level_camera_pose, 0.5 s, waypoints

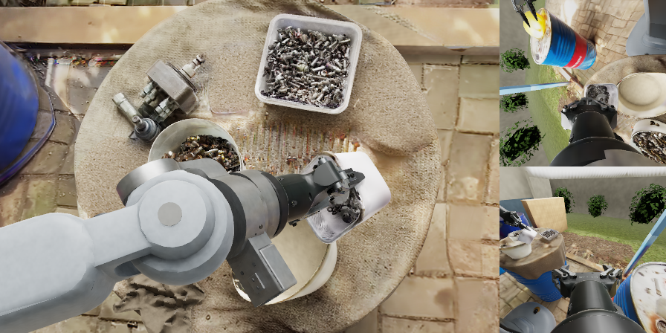R 461 667 -4, -29 57 77, 93 -2 36, 102. L 13 700 141, 55 78 28, -68 62 -38, 5. Camera 881, -17 96 22, 99 17 0
R615667249471557577593498536102 L503675285555578528432562462005

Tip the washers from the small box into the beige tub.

L501674281563572531436570467000
